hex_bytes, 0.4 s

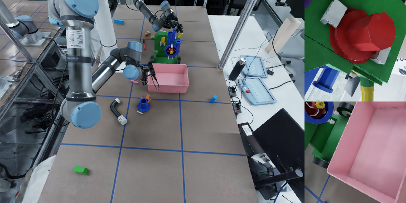R -53 796 780, 19 73 65, 33 58 -75, 46. L 224 723 1205, 37 25 -89, 78 43 45, 44. Camera 1012, 0 82 57, 100 0 0

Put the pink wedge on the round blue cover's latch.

56B78BBF150D569A6A7D38008008008008008007D0
